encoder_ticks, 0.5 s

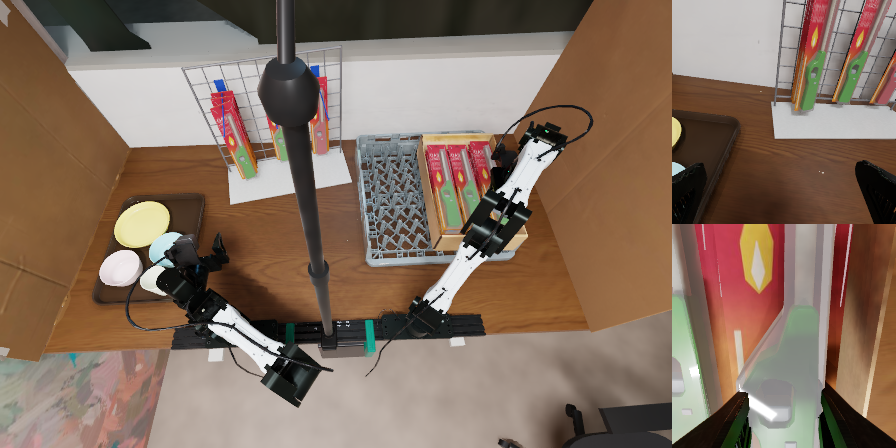R joints -39 124 127 -87 -6 -37, 347 -516 195, 16 0 -99, -4 -100 -1, 36. L joints 53 20 8 -1 50 2, 223 337 200, 99 6 -13, 7 -99 12, 91. Camera -186 -19 976, 49 -1 -87, -4 -100 -1
1606,3457,3491,1063,1977,1627,36,2650,2270,2139,2034,2621,2069,91

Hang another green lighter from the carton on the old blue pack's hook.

1608,3503,3566,1009,1962,1631,0,2650,2270,2139,2034,2621,2069,91
